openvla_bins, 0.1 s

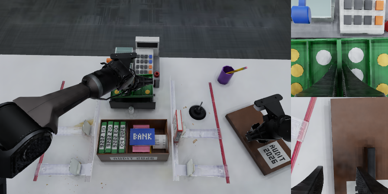R 353 112 642, -9 31 95, 95 -27 18, 40. L -50 -45 734, 8 6 99, 100 -3 -8, 5. Camera 692, 0 -54 -84

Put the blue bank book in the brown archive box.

133 128 130 128 128 127 101 128 128 128 128 128 128 0
